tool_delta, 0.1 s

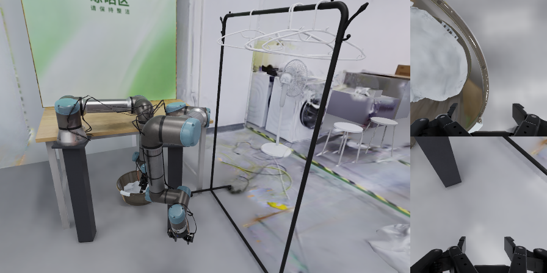R -60 1028 998, 8 93 37, 98 0 -22, 66. L -435 1117 1575, -38 92 -12, 31 0 -95, 87. Camera 1304, 2 38 93, 100 -6 0

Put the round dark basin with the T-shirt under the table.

R500500500500500500500 L492506484500500500501
